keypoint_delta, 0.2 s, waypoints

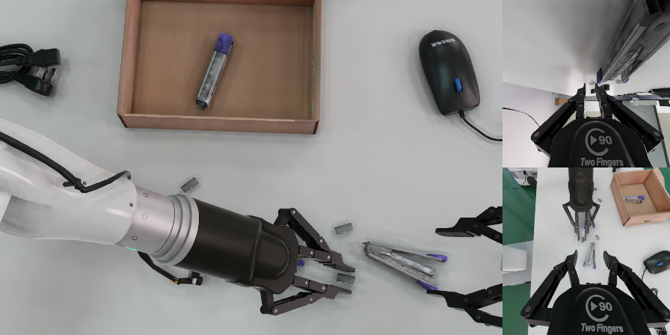R 191 740 86, -66 74 14, 21 0 98, 60. L 99 831 77, 75 64 -15, 19 0 98, 21. Camera 847, -1 97 25, 100 1 0

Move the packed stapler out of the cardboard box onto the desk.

R501500500500500500500500500 L487441521496506529476530507
